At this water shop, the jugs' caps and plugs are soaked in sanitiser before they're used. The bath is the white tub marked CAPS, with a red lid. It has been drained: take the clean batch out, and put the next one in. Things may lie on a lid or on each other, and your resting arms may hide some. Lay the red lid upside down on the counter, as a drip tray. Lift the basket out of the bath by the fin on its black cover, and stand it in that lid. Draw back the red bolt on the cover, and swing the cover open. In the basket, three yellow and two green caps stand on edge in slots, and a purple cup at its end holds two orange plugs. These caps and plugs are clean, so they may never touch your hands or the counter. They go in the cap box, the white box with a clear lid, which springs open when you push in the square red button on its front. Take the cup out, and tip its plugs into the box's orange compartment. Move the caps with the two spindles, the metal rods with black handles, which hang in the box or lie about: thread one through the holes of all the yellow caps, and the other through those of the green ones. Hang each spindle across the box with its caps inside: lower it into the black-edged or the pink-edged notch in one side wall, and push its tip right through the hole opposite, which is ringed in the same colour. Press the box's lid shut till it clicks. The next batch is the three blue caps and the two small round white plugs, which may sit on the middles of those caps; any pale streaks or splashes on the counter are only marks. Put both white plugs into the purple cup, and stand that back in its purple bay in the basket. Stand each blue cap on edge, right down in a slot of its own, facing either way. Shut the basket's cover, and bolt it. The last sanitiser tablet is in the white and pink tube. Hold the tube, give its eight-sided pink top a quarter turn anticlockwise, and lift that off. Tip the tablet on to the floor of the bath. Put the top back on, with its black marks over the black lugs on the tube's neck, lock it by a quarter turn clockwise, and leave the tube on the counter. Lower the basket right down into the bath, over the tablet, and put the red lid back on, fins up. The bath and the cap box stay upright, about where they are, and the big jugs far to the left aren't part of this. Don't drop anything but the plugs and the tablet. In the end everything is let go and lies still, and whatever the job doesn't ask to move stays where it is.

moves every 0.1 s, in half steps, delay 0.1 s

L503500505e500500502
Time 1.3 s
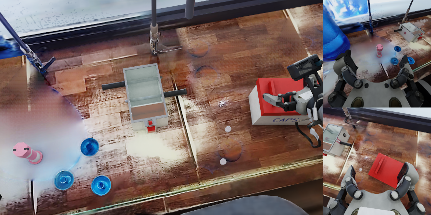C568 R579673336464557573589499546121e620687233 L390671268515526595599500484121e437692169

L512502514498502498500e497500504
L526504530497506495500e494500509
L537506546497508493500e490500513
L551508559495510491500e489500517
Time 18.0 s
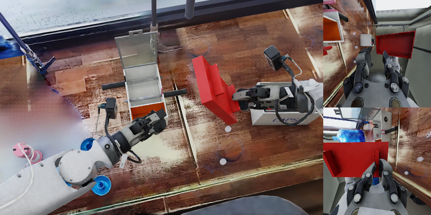C568 R540672324411542519543590504008e639617252 L501676315579507561508400502028e402629231

R428502481494496527492
R428500481494496527492
R428500481496496528492
R428502481495496530492
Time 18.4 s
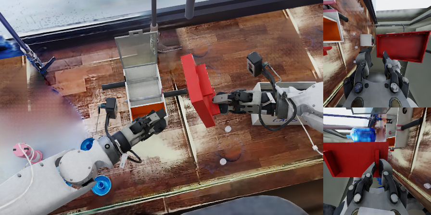C568 R528670322405525517526596503008e635618259 L501676316579507561508400502028e402629231

R426502480493496529492
R456506487496498515492
R461506490496498514492
R457498491497498518492
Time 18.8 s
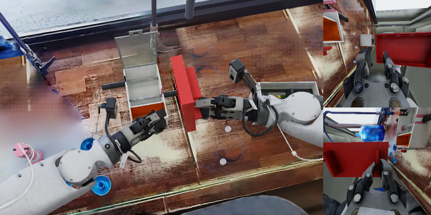C568 R517670319401509514509600500008e629621267 L501676316579507561508400502028e402629231

R455500489497498518492
R473502494498500510492
R478502497497500508492
R476498496498500510492
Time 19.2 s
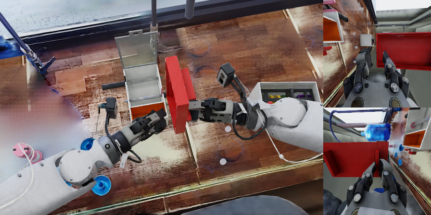C568 R511670317401501514501600499008e625623271 L501676316579507561508400502028e402629231

R476498496498498510492
R480500497499498508492
R485498496
R485500496499500506492
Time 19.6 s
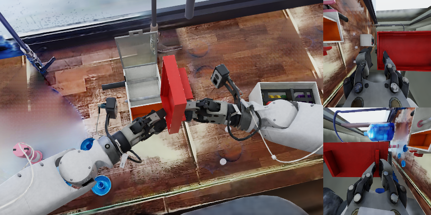C568 R508670317401496513496600499008e622625273 L501676316579507561508400502028e402629231

R486498498499500506492
R486500498497500506492e497520504
R486496498e500522502
R494498501
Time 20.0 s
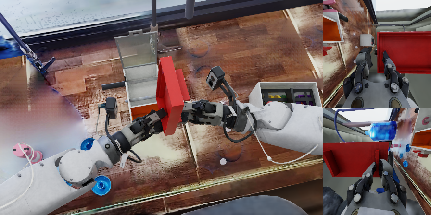C568 R506670316401494512493600498008e622626274 L501676316579507561508400502028e402629231

hold
hold
hold
L500500500500500500472
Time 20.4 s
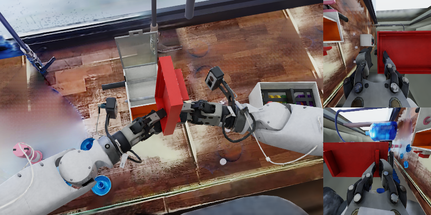C568 R505670316401493513493600498008e622628274 L501676316579507561508400502022e402629231

L500500500500500500472
L500500500500500500484
hold
hold
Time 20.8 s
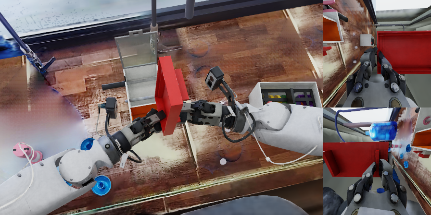C568 R505669316401493513493600498011e622628274 L501676316579507561508400502003e402629231

hold
R500500500500500502530
R500500500500500502530
R498502500500500500524
R498504498500498498506
R498504498
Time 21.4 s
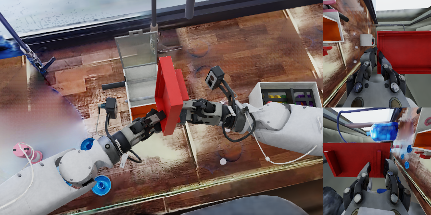C568 R505669317401492513492600498037e622628274 L501677316579508561508400502003e402629231

R499504496
R499504496
R511506494
R524506492
R546510491 L490512486496500515498
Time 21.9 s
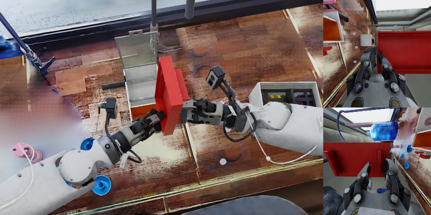C568 R509669316401492513492600498037e625628271 L501677315579510561510401503003e401627230

R562510490 L478524472491498533498
R572512495501502492494 L473522467492498539498
R571512499502502486494 L475520468492500539498
R568510505501502478500 L475522468492500539498
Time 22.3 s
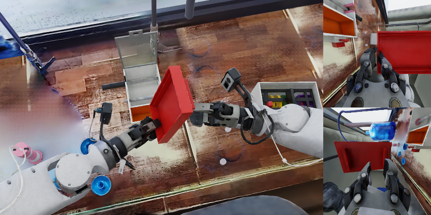C568 R522671316401499513499600499032e632627263 L496684309572536560537408510003e399621226

R567510513502504472500 L473522467492500539498
R566506517507504467500 L473522467492500537498
R566506519508504463500 L473522467492500537498
R564504520508506463500 L475522468492500539498
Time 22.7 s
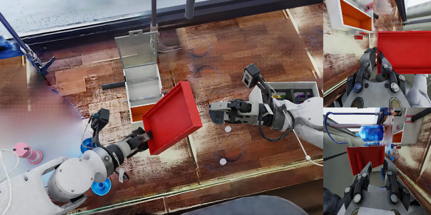C568 R533674318403520516521598501032e639626255 L490689303560556557558420516003e398615223

R564502520508506465500 L475522468492500539498
R564504520506504464500 L477522466492500539498
R564504520506504462500 L477526466492500539498
R563504522506504462500 L477524466492500539498
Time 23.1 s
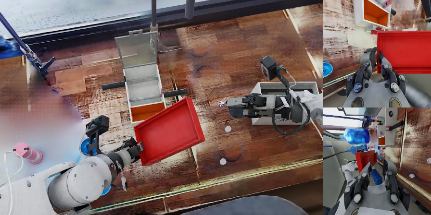C568 R546676323413545521547588504032e643625247 L484695296541574553578442521003e400609225

R564504520506504464500 L477526466490500539498
R564506520506506462500 L477526466490502539498
R564506520506506462500 L477526466492502539498
R562506520506504462500 L477524468492500539498
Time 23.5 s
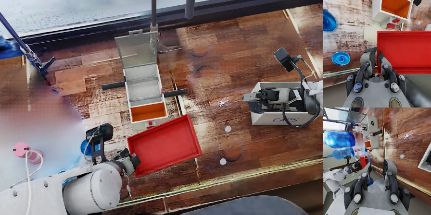C568 R559677327429566526569572505032e644625244 L478701290517586548591468526003e407604231

R564508520506504462500 L479524466490502539498e561460548
R564508520506504460500 L482530471492502535498e571460552
R564508518504504460500 L475536476492502535498
R562508518504504462500 L483548481494500523498
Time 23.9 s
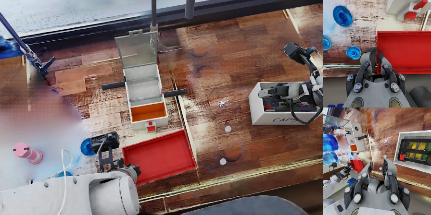C568 R572679331450581531586550506032e644622244 L473707283494591542596494527003e417599240

R564510518504504462500 L492558489498500514498e556504543
R566510519504504460500 L495542491497500506498e552486529
R566510519504504460500 L492514497
R564512518504504460500 L493498505
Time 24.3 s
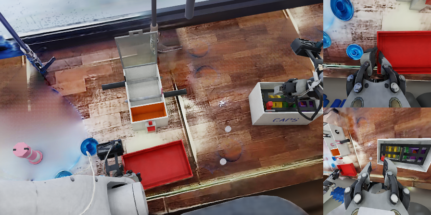C568 R586681336478590536597522504032e642617246 L472714282489591541596499527003e427598246

R560512516504504462500 Le524478502
R537508508501504478500 Le530474503
R528518504501502484500 L495498503
R529528507501502484500
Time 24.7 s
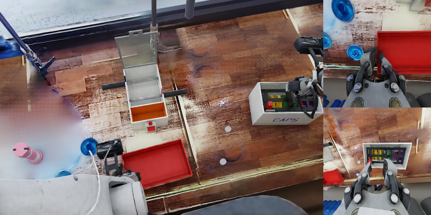C568 R593682338492592539600508503032e640614248 L472715282489591541596499527003e429595246

R526528504500502486500
R516526501499502492500 Le518486501
R508526499 Le522484501
R506526499
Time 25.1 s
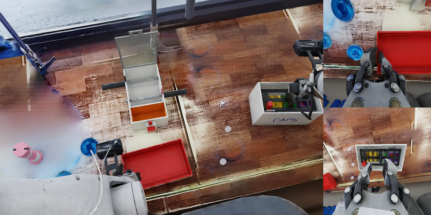C568 R596687339497592539600502503032e640613249 L472715282489591541596499527003e431594246

R504522499
R504518499499502496500
R506516499
R504516499
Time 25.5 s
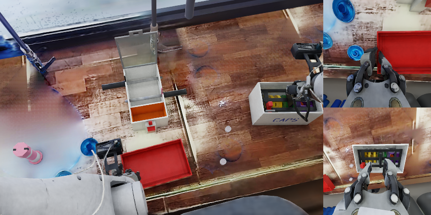C568 R596690339499592539600501502032e639614250 L472714282489591541596500527003e433593246

R504516499 Le512492500
R505514497 Le512490500
R504510499
R504506499
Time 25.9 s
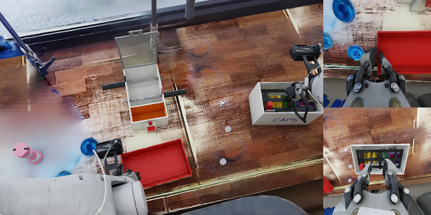C568 R596692339499592539600501502032e639614251 L472714282489591541596500527003e434592246

R504504499
R504504499
R504504499
R504504499
R504504499
R504504499
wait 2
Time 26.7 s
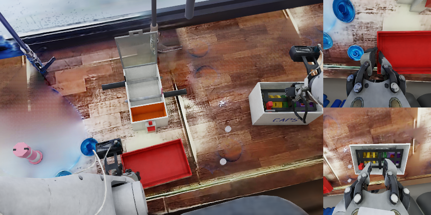C568 R597693339499593537600500502032e637612253 L472715282489591541596500527003e434592247

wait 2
R504506499486500500500 L501508496
R507512497470500499500 L503516494504500501498
R510512500464498496500 L501516494
R510514500466498497500 L501514492
R506524501476500498500 L501508496498502500522
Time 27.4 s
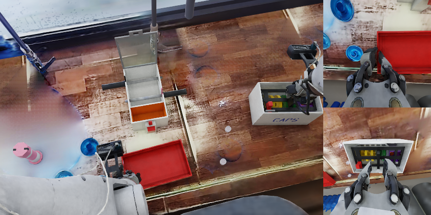C568 R598695338499599517600501502032e632609259 L472717282489590542596499527003e434594248

R504532501484500497500 L500504500500502500522
R500526498492500499500 L500502500500500500517
R498516498
R496506499500500500468 L502486490
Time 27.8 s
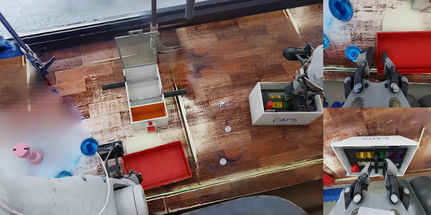C568 R599700338500599511600499502025e628609264 L472717282489590542596499527024e434593247

R498500500500500500468 L505470483
R496498499500498502481 L505448483502504500514
R496498499500498502492 L503434484504508501514
R498498500500500500492 L490442513510520502509
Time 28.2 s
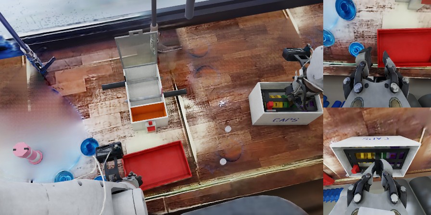C568 R599701338500599511600500502008e628609264 L473707279491589545598499522036e432587242

R498498500500500500492 L479454541516530501500
L466464549518530501500
L464466547518530503500
L463470543516530501500
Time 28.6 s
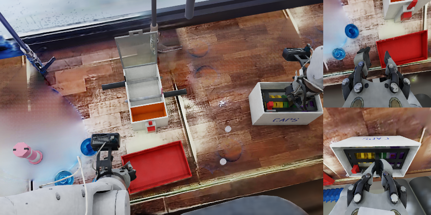C568 R599701338500599511600499502008e628609264 L468699289503583556600498497037e427581233

L463474543516530501500
L462478536518528499500
L467482531516530499500
L468488521517530497500
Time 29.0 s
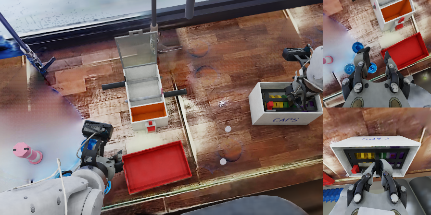C568 R599701338500599511600499502008e628609264 L463695296519575564596498473037e423579228

L467490519517530495500
L468494513515530494500
L468494513517530495500
L472498510517530493500
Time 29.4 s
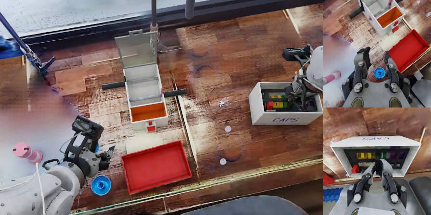C568 R599701338500599511600499502008e628609264 L460692299536566566588498453037e419580225

L471504505515530492500
L474508500514532490500
L475510494514532490500
L476518486512530490500
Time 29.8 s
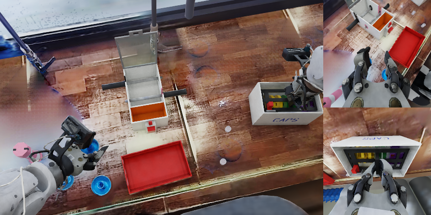C568 R599700338500599511600500502008e628609264 L456693299559554560572499430037e412587226

L479522480512530488500
L482524475510528487500e463556504
L486524475508524489500
L493518483507520491500
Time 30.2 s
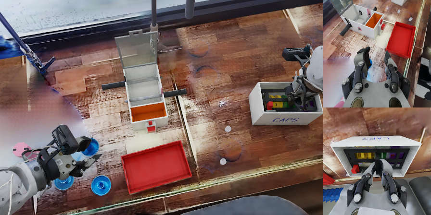C568 R599700338500599511600500502008e628609264 L453696294573546551558499418037e408595227

L495510491503510494500
L497508491503508494500
L500506490505510495500
L496510489503510494500
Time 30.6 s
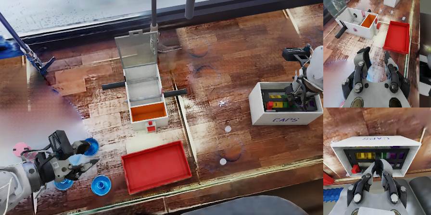C568 R599700338500599511600500502008e628609264 L452698292579541545550500413037e406600228

L498508489503510494500
L498510489503510496500
L498508489503510496500
L499506494503506496500
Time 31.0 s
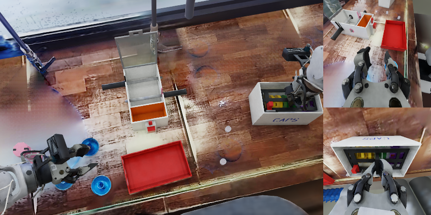C568 R599700338500599511600500502008e628609264 L452699290583539540544500410037e405603229

L500504498
hold
hold
hold
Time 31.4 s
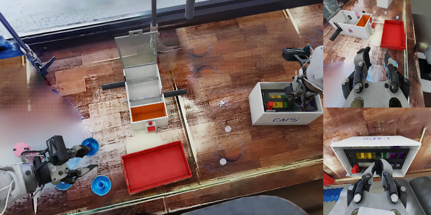C568 R599700338500599510600500502008e628608263 L452700290583538540543500410037e405605229

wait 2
R500474500
R500446500
R501430504
R501428504
R504430503
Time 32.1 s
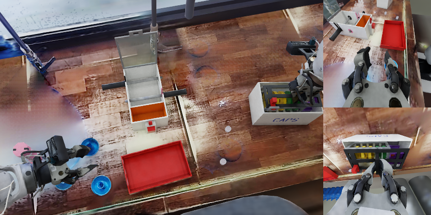C568 R598687337500600510600500503008e628604261 L452700290583538540543500410037e405605229

R503428505
R502426502
R500422502502498500492
R500452502
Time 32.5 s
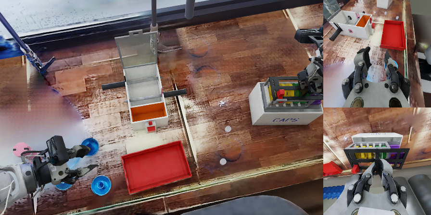C568 R598675337500600510600500504008e627600259 L452700290583538540543500410037e405605229

R501482504e492484497
Re492488501
R506498503
R504498503
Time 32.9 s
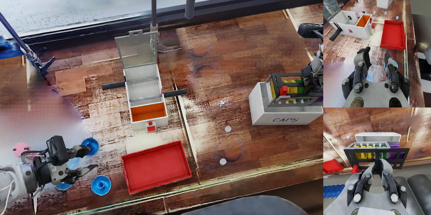C568 R598672337500599510600500504008e626598258 L452700290583538540543500410037e405605229

R504500503
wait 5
R483498489500484500492
R464496474500468500492
R451496464500462500492
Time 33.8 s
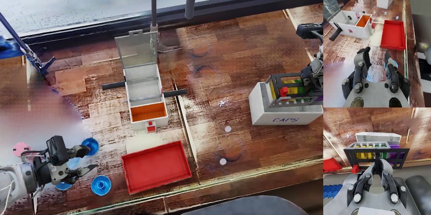C568 R594672334498599511598500518008e626596257 L452700290583538540543500410037e405605229

R451496464500460500492e496480487
R451498462498460500492e492476489
R453498464500462498492
R453500464500460500492
